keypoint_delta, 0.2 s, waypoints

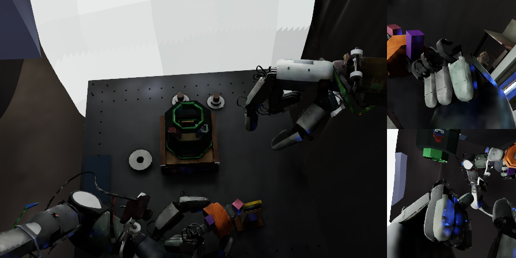R 117 485 275, -62 11 -78, 78 9 -61, 32, tips 40 100 67, 43 42 72, 23 74 2, 36 73 -13, 47 71 -29. L 35 590 152, 84 17 52, 53 2 -85, 55, tips 33 -112 79, 31 -29 82, 25 -73 17, 41 -70 5, 56 -67 -8. Camera 690, 0 86 50, 100 0 0

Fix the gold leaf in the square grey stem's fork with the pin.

R501496509495489503508494495t500500500i500500500 L500494500477500536522501463t500499500
